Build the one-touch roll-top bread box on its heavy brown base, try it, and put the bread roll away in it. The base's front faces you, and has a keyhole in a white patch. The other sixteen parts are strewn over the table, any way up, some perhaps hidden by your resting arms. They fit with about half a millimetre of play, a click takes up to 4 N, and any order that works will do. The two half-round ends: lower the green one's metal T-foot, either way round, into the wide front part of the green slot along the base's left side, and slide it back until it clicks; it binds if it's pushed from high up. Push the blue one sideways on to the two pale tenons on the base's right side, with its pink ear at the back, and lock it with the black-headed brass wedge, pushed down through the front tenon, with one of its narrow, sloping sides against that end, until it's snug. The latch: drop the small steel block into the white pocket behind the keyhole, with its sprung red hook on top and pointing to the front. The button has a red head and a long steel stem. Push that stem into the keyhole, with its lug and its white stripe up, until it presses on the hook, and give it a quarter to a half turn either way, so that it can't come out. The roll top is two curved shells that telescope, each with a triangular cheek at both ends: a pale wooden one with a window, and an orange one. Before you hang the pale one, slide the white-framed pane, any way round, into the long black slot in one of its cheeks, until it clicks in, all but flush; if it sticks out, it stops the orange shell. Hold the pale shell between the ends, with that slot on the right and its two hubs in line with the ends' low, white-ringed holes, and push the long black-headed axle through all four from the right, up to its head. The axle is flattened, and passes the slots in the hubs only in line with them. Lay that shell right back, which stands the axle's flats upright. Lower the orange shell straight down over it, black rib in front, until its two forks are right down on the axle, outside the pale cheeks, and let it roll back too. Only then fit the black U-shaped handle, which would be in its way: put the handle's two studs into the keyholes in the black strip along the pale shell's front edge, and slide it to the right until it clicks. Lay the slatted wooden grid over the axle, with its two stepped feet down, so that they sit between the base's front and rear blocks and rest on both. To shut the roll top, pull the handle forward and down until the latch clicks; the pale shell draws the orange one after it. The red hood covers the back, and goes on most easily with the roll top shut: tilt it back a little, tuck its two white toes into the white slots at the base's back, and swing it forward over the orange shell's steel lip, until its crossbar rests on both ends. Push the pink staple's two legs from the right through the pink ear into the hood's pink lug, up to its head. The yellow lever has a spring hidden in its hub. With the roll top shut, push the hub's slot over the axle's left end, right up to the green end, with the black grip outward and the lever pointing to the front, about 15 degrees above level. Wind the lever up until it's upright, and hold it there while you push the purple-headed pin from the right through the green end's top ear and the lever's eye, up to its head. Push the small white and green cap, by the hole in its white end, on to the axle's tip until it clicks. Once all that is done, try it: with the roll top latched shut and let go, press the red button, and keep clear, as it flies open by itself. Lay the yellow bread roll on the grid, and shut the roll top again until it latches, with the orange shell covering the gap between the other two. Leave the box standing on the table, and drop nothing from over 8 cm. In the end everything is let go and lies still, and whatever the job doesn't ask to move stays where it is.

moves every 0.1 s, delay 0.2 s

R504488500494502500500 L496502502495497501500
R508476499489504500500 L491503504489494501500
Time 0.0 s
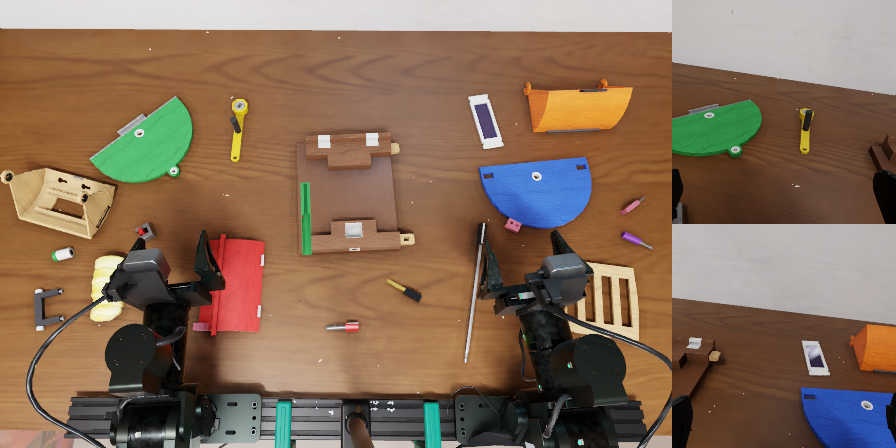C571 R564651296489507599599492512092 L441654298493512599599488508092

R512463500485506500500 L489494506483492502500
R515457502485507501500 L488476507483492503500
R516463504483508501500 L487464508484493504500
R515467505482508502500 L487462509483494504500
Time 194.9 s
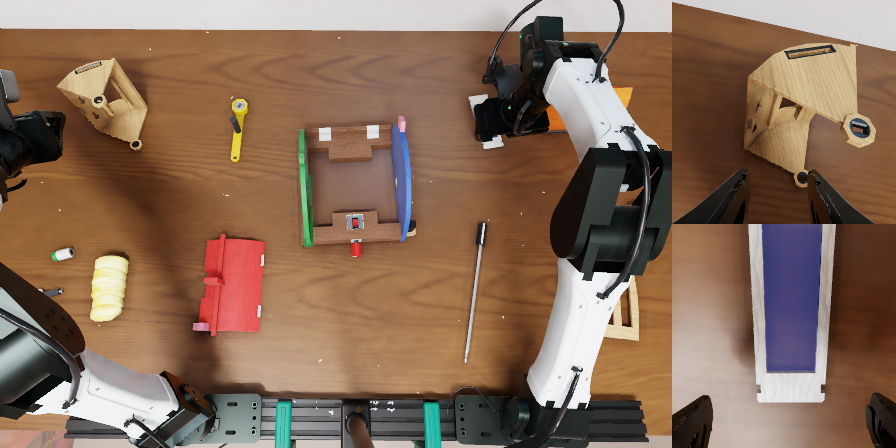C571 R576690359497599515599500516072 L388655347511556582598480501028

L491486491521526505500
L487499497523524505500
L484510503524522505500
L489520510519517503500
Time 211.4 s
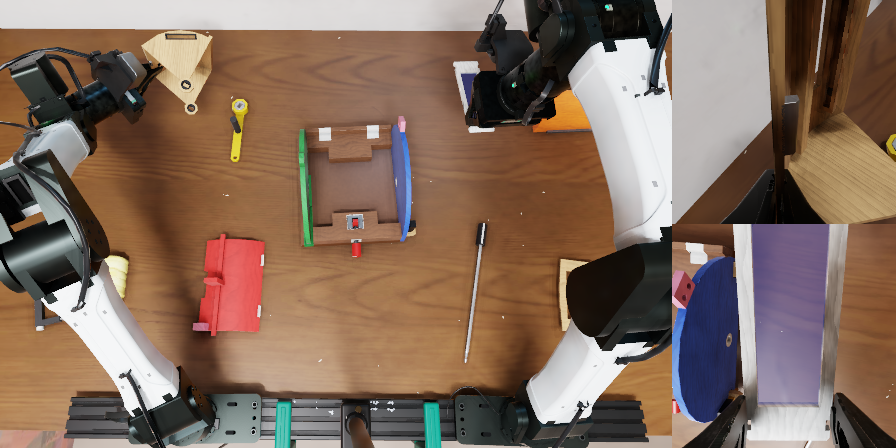C571 R553646339481596521598516515039 L425664379566522571560542431003

R471482465497500509490 L531466498514505511498
R475485473498499508490 L526469498511504509498
R476485471498499508490 L526468497512504509498
R476488466496499509490 L527468496513504510498
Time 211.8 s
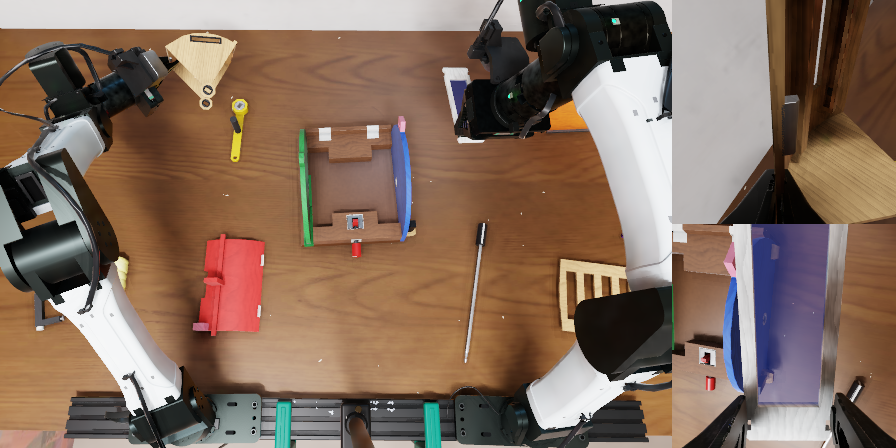C571 R546640331475594521596522515039 L434660380570520569552552432003

R472487461495499510490 L532467495515505510498
R477488470496499508490 L526470496513503509498
R478489468496499508490 L526470494512503508498
R478493464495499509490 L526470493513503509498
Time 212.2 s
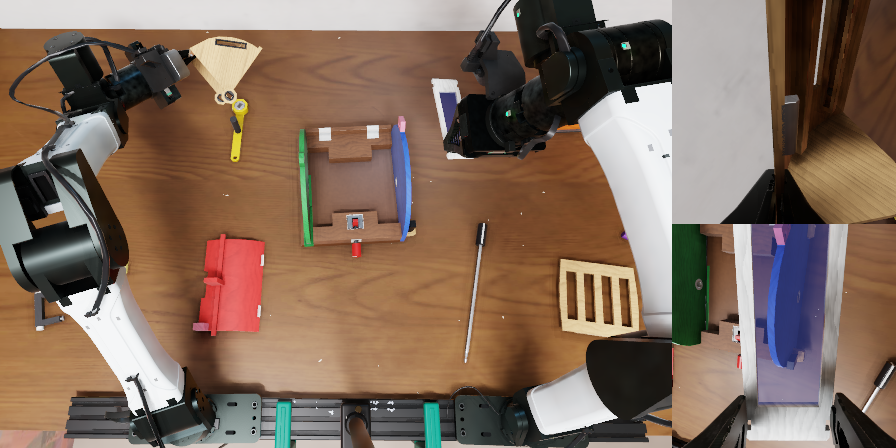C571 R541635322468593520594529516039 L443656380573518566543562435003

R475492458494499510490 L531468492515504509498
R479492468496499508490 L525470494513503508498
R479495467495499509490 L525471492513503507498
R479500463493499510490 L526471491514503508498
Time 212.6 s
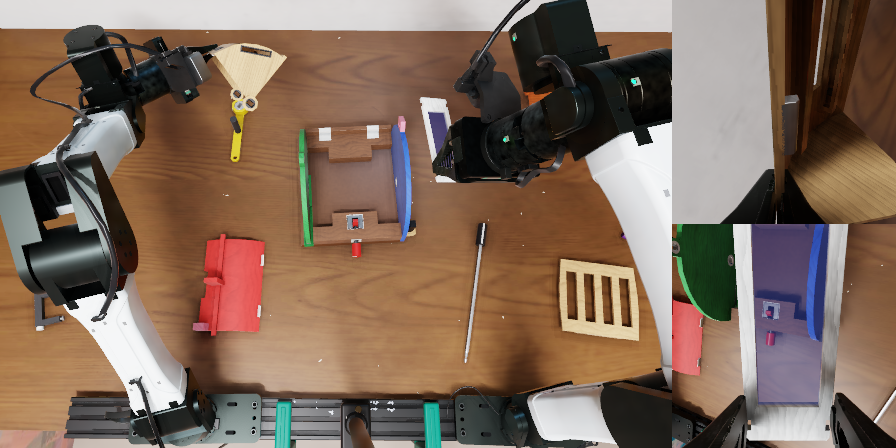C571 R535631312462590519592536515039 L452652379576517563535571439003

R476500458493498511490 L531470489515504508498
R481498469495499509490 L525471491513502507498
R482504474494499509490 L526470489514503507498
R481513477493498509490 L528470487515503507498
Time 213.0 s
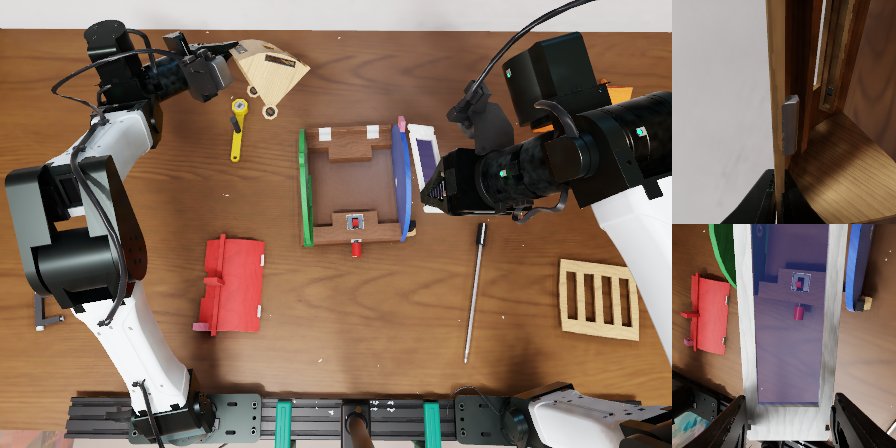C571 R530630301454588515589544515039 L462649377579514559527579445003

R481518476492497508490 L531470486516504507498
R485513488493498506490 L535469484517504507498
R490509500495499504490 L536468482518504507498
R492507507497499503490 L532470483517503507498
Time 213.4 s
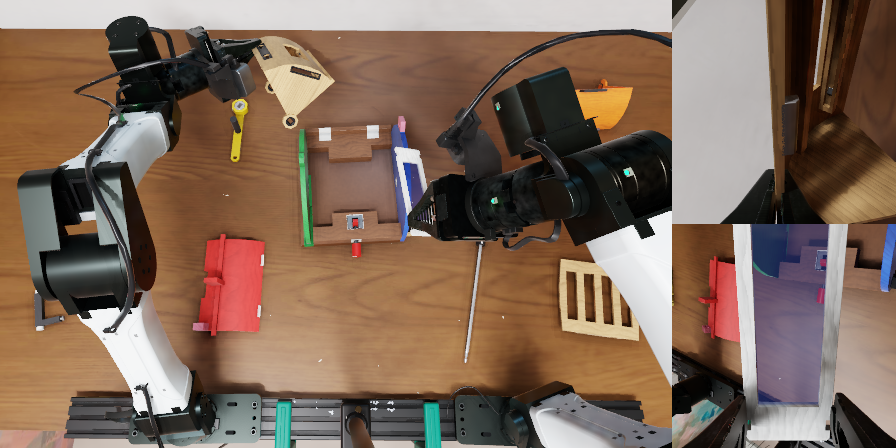C571 R526633295448585512585550513039 L472644374583512555519586453003

R493509504496499502490 L532470481517503506498
R494508502495499501490 L532470480519503506498
R495507500496499501490 L529472480517503505498
R495507500496499501490 L530472478518503505498
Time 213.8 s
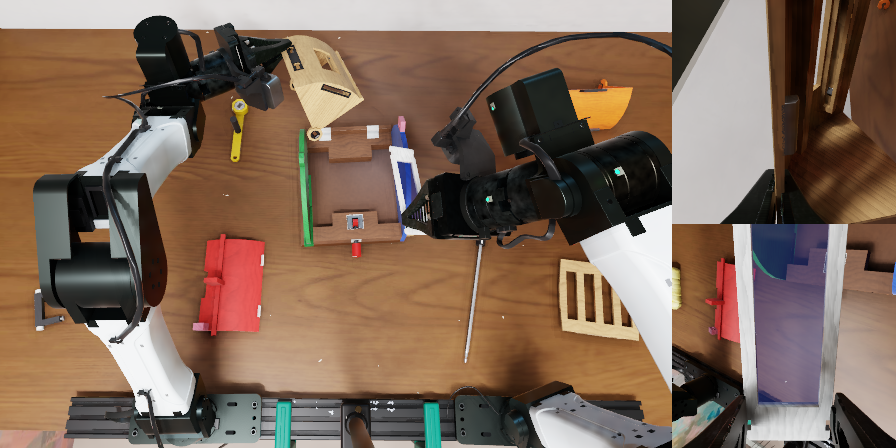C571 R525634296446583512584552514039 L484639369587508549511593466003

R496506499496499501490 L528473478518503505498
R496506499496499501490 L526474479517502504498
R496505499497499501490 L517477484513500503498
R497504499 L513481486511499502498
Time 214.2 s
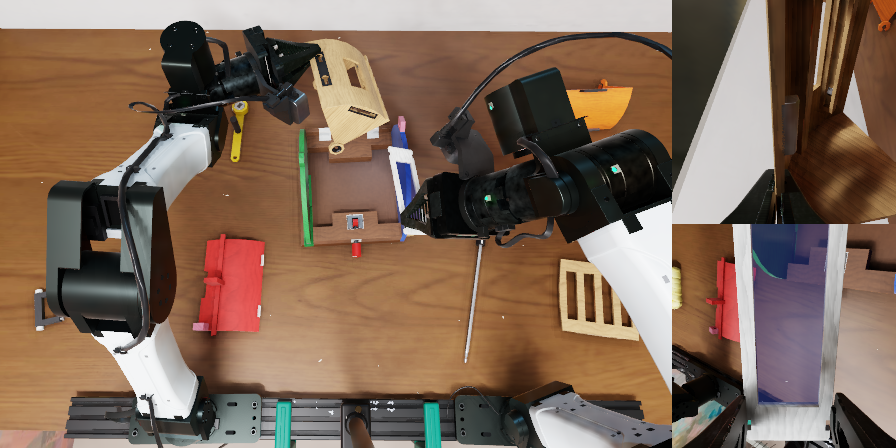C571 R524634296446583511584553513039 L494636363590505544505597478003

R498502499 L510483487511499502498
L511484487510499502498
L510484487510499501498
L507483489509499501498
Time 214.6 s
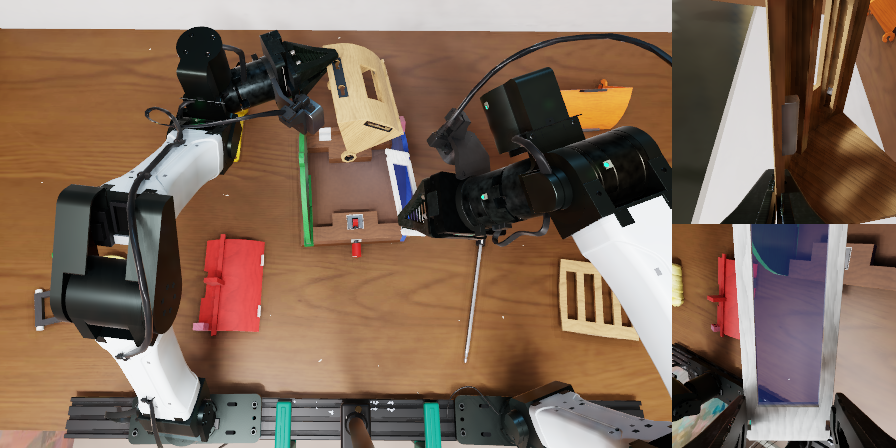C571 R524635296445583509583554512039 L501634359592503540502599489003

L505483490508498501498
L504483490507498500498
L505483490508498500498
L506483490507498500498
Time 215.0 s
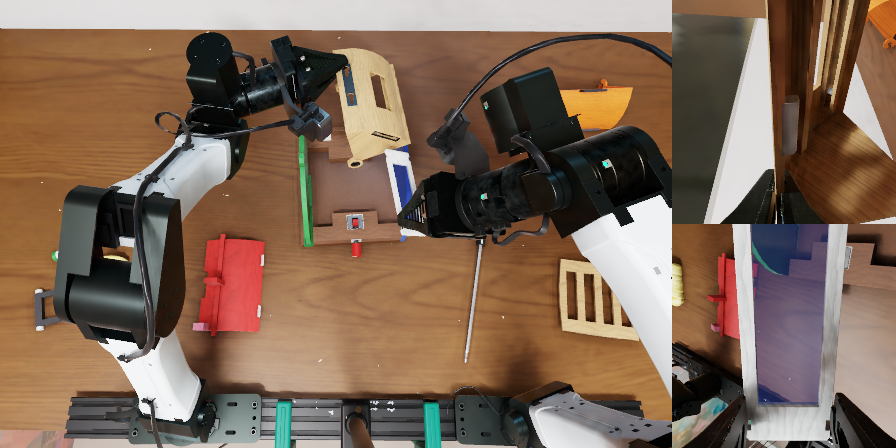C571 R524635296445583509583554512039 L504634357593501538501600494003

L503484492506498500498
L500483494505497500498
L498484495505497500498
L498484496504497500498
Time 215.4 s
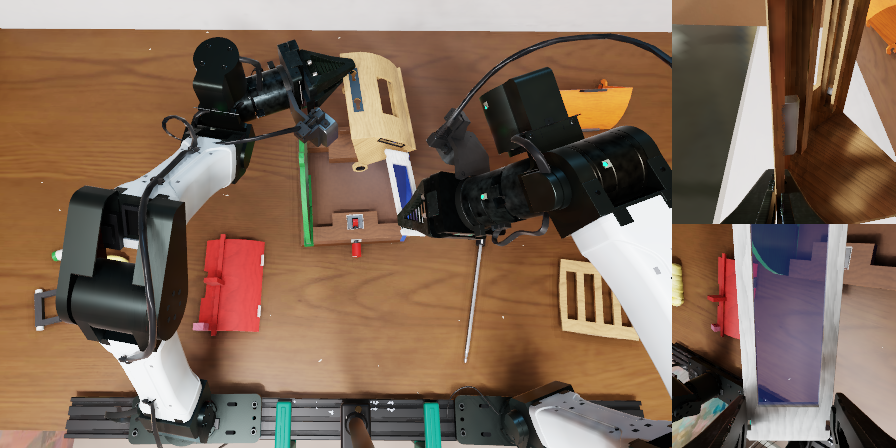C571 R524635296445583509583554512039 L506634355593500536501600497003

L498484496504496500498
L498484496504496500498
L498486497503497500498
L499493499
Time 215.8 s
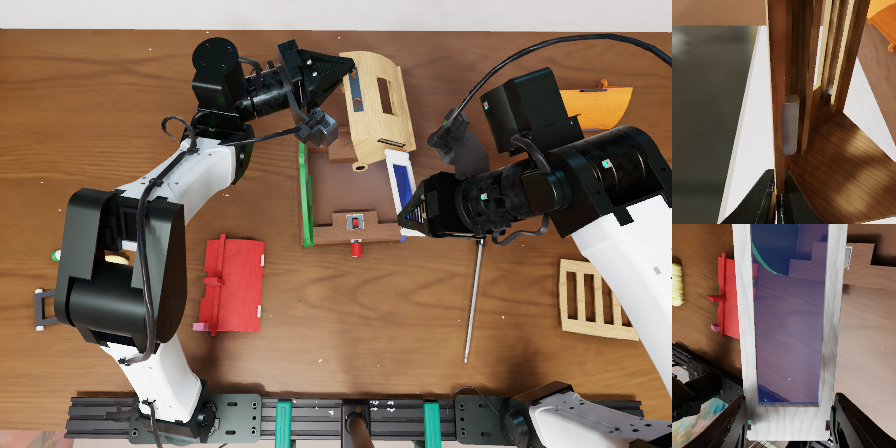C571 R524635296445583509583554512039 L506633355593500537500600499003

hold
L500504500
L500503500
hold
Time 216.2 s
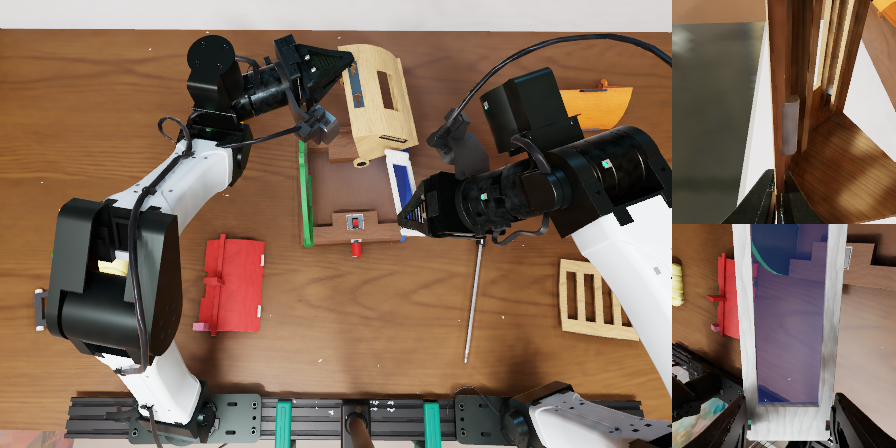C571 R524635296445583509583554512039 L506629354592499539500600502003

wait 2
R500501502
R500501504499500501490
R500501506
R499499508
R499496510
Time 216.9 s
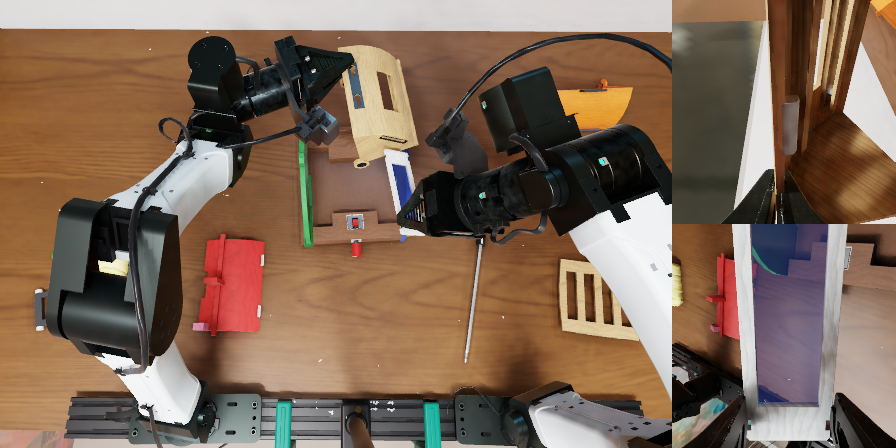C571 R523636297445583508583554512039 L506629354592499539500600502003

R499493511503500502490
R499490510504500502490
R499488507504499502490
R499488506504499502490
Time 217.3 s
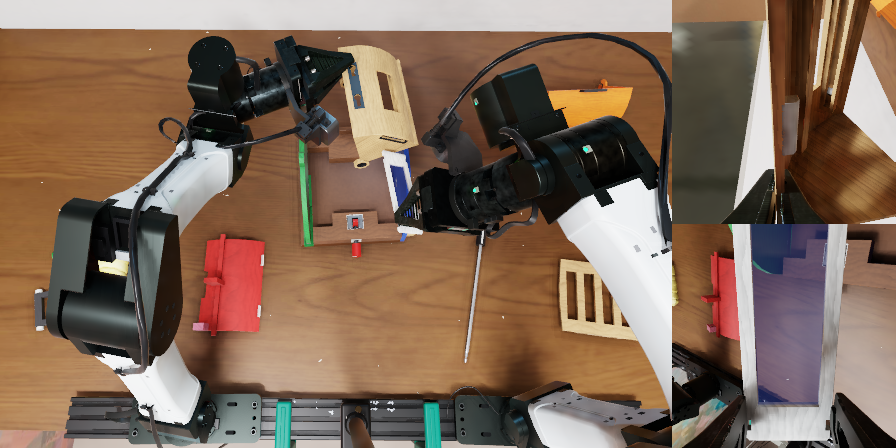C571 R523639298446584505584554510039 L506629354592499539500600502003

R500489506504499502490
R500489505504499502490
R500489505504499502490
R500491503503500501490
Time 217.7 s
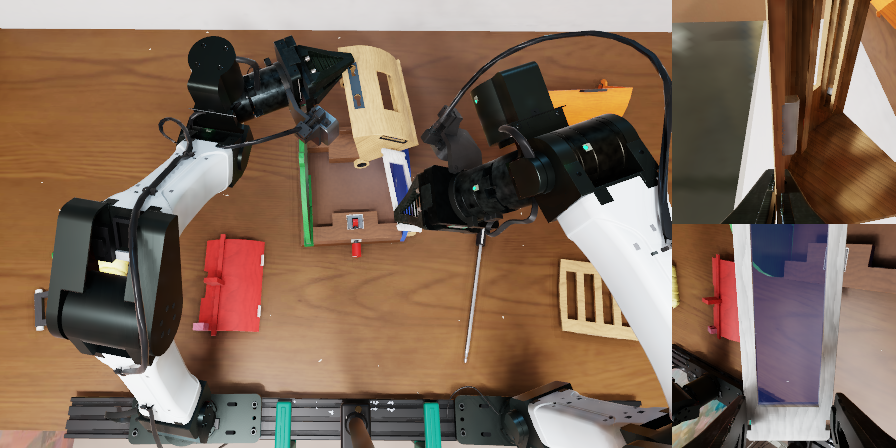C571 R523638299445584506584554510039 L506629354592499539500600502003

R500494501
R500497500
hold
hold
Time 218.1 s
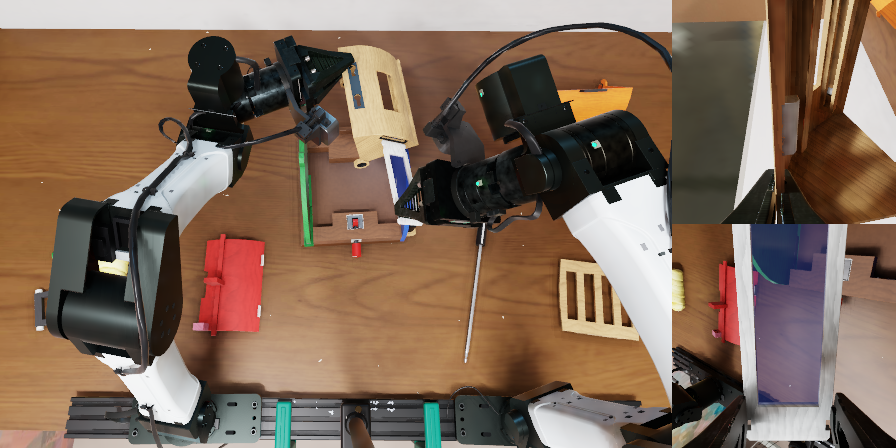C571 R523636300444583508583555512039 L506629354592499539500600502003

R500499502
R500499504
R499500507
R500502508
R499503507
R499502505
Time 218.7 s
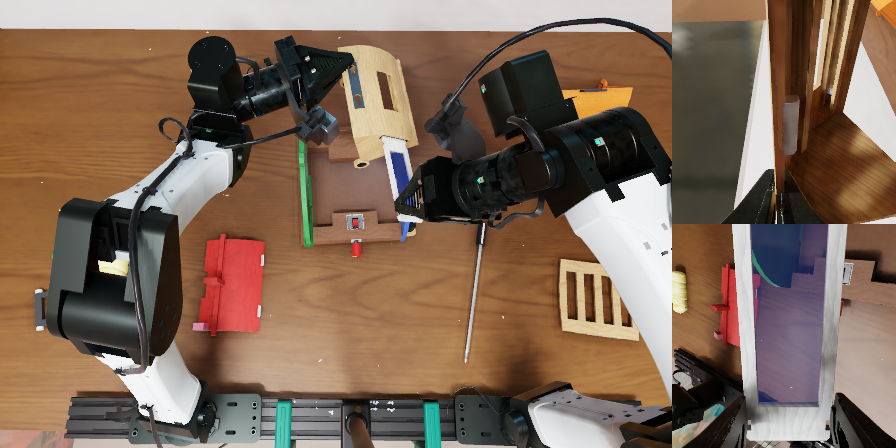C571 R523635301444582509583555513039 L506629354592499540500600502003

R499501503
R499502502
R499502502
R499502502
R500502502
R500501502
hold
